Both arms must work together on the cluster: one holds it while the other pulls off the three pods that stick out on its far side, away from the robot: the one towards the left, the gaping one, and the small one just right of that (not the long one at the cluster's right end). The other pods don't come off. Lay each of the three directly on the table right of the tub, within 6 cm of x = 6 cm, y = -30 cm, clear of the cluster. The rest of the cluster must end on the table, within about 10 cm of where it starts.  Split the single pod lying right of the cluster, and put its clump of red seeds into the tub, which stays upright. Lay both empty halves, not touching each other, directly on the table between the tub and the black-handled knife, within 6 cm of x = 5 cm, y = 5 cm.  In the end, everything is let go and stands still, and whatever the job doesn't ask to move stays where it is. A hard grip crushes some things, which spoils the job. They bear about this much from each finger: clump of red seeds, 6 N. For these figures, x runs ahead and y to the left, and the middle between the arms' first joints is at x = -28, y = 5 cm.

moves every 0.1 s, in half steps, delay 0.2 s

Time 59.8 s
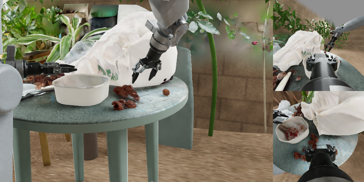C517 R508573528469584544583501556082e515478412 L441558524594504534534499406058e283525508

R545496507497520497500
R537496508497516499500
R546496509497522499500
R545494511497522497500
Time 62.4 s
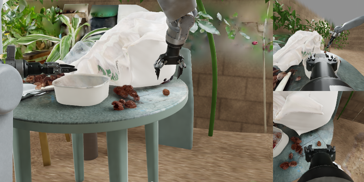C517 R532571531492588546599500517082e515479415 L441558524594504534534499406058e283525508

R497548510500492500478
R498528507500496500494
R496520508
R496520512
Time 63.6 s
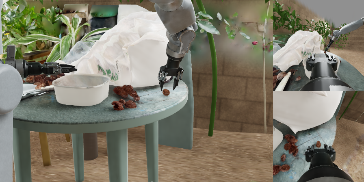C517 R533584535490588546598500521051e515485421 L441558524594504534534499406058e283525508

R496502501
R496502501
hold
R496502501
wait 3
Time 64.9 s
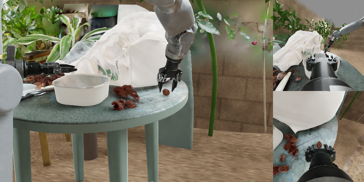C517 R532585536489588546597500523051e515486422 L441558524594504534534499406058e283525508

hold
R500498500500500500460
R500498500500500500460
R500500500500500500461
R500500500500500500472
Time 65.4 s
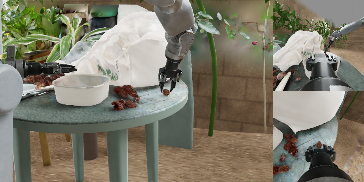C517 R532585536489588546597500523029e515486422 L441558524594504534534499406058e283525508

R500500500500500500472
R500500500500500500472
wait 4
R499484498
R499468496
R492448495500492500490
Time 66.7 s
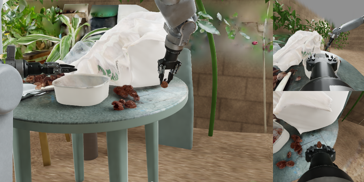C517 R528574534485589544594500533029e516480419 L441558524594504534534499406058e283525508

R446438486499466498490
R434452490499478498490
R433468493499488498490
R431476494500490500490
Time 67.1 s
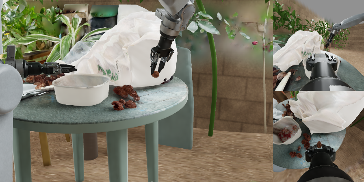C517 R518564531477589538585500552029e516476417 L441558524594504534534499406058e283525508

R432482495503498501490
R428488497502506499490
R427496493500506500490
R424496496501504502490
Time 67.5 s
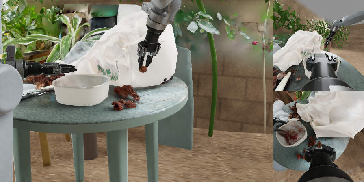C517 R505559530476589538584499554029e516473415 L441558524594504534534499406058e283525508

R428496495500506500490
R428494495500506500490
R430492494499508498490
R426492496499508498490e506440528
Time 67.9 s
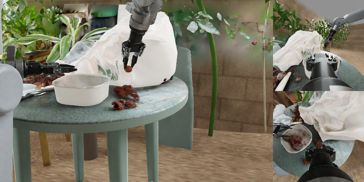C517 R488559530477588541587500549029e516468414 L441558524594504534534499406058e283525508

R423492494499508498490e506448532
R416492493499508498490e506458532
R419492494500504500490
R428494497501504502490
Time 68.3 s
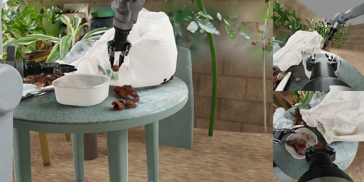C517 R475558530481589542591499542030e517460419 L441558524594504534534499406058e283525508

R454498496
R461498498
R463498499500502500490
R461496499500502500490
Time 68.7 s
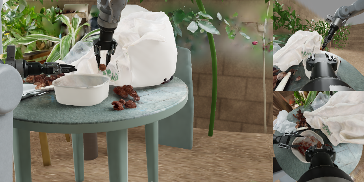C517 R465557529481588543591500540030e518458423 L441558524594504534534499406058e283525508

R467498497e501478525
R474498499501502502490e500474523
R482500498
R485500499
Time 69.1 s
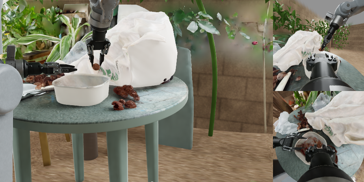C517 R458557529482588543592500538030e518456427 L441558524594504534534499406058e283525508

R485498499
R484498497500502500490e499476520
R485498499e496472525
R489500498
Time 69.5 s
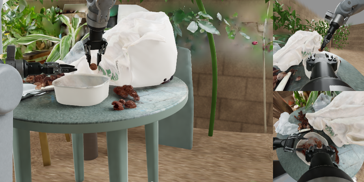C517 R456556529482588544593501537030e518453430 L441558524594504534534499406058e283525508

R495500498
R497500497
hold
hold
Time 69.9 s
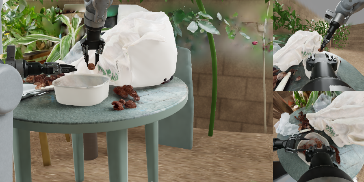C517 R454556529483588544593500537030e518451433 L441558524594504534534499406058e284525508

hold
L522498507
L544498514500498500500
L532494512
L526500512
L529502515
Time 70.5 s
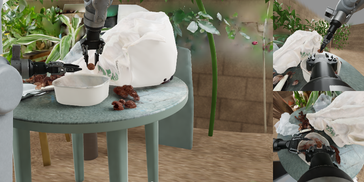C517 R454556529482588544593500537030e518451433 L446557525594504534534499406058e288527508

L533496513500498500500
L516500509
L514502508
L515502511
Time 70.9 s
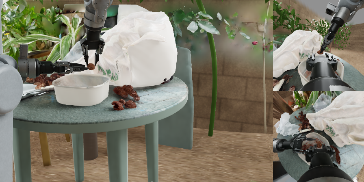C517 R454556529482588544593500537030e518451433 L452557527594505535535499406058e293529509

L516498509
L514500508
L514502508
L514502508
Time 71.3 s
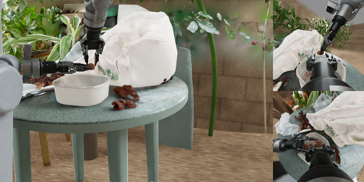C517 R454556529482588544593500537030e518451433 L455558529593505535535499406058e296530510

L514500508
L508500505
Le500504494
hold
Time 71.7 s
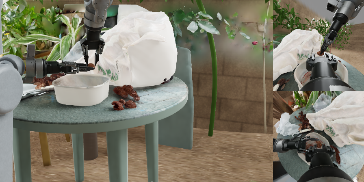C517 R454556529482588544593500537030e518451433 L457558530593505535535499406058e298531510

hold
hold
hold
L499500498500500500494
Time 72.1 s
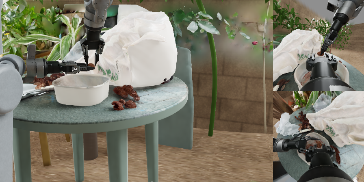C517 R454556529482588544593500537030e518451433 L457558530593505535535499407058e298531509

L499500498500500500494
L500500500500500500488
L500500500500500500488
L500500500500500500488
L500500500500500500488
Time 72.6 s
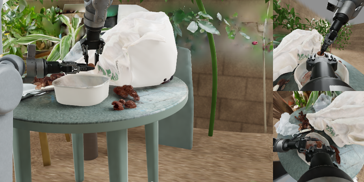C517 R454556529482588544593500537029e518451433 L457558530593505535535499406048e298531509

L498500501500500500488
L498500501500500500494
L499500503500500500494
L498500501500500500494
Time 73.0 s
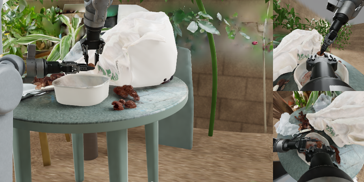C517 R454556529482588544593500537029e518450433 L457558530593505535535499406043e298531509

L498500501500500500504
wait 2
R501496502
R501492502
R501486502
R501484502e495472504
R499478503e495466504 L499504503
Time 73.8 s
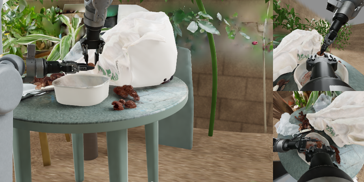C517 R454555529482588543593500537029e518449432 L457557529594504535535499406043e298531509

R500474504 L500508504
R498466505 L498514505
R495458504 L495520504500498506500
R494466507e494474496 L492526507498498507500
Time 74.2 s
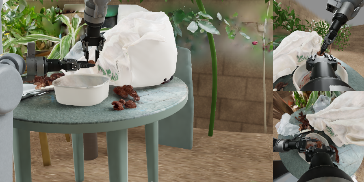C517 R455552528483589543593500536029e517445432 L458554529594502534534499406043e298531509

R491478510e495474504 L491534510499496509500
R499496503 L496512500
L505496492
L503496497
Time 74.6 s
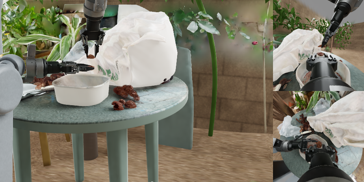C517 R454548529483588544593500537029e516443431 L456558531593506536536500407043e297531509

L501496497
hold
hold
hold
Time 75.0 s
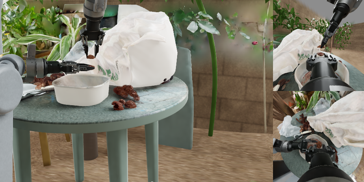C517 R454548529483588544593500537029e516443431 L457558530593505536536500407043e297531510

hold
L497510497496506512500
L493518492492514524500
L492508495493516528500
L492506496493514528500
L493508494493514526500
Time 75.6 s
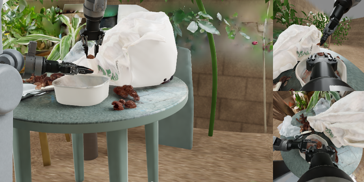C517 R454548529483588544593500537029e516443431 L456562529594519529530500405043e296528513

L493510494493514528500
L494514496493514528500
L495514498495514527500
L497524499496510529500
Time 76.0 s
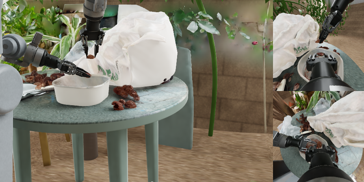C517 R454548529483588544593500537029e516443431 L453567526589544516518499402043e297522521

L500528500494508530500
L501532504496506529500
L502530510498504524500e548470544
L505526507498502518500e542464544
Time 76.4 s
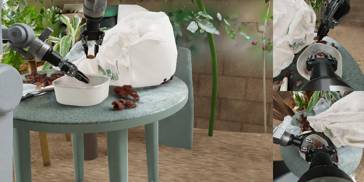C517 R454548529483588544593500537029e516443431 L452573525579561509512499401043e303519526

L499516509502500512500
L499514503500502511500
L500516500498502511500e526470529
L504514505499500509500e530460536
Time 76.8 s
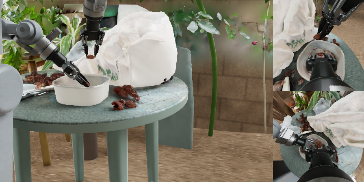C517 R454548529483588544593500537029e516443431 L452578525570571506510499401043e311514533

L501514508502502510500
L500516504500502511500
L501514504500500511500
L500510506500500506500e525462527
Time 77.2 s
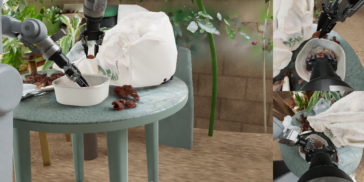C517 R454548529483588544593500537029e516443431 L453581525564576505509498400043e316508538

L500502506521528505500e528432541
L498500507543554505500
L501500504549562505500
L498502501549562505500
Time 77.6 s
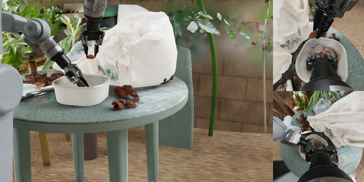C517 R454548529483588544593500537029e516443431 L453582526562578504489514402043e323497544

L498502501549562505500e562388530
L498500501547562506500e566388522
L496500501550564507500
L494502502549562505500
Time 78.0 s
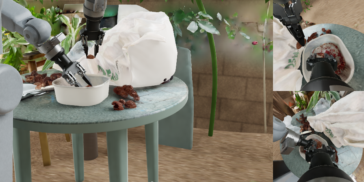C517 R454548529483588544593500537029e516443431 L453582526562579504447545428043e334477550

L496502500547562506500
L494502502548562508500
L499500503549562505500e537458490
L496502501549562505500e525474493
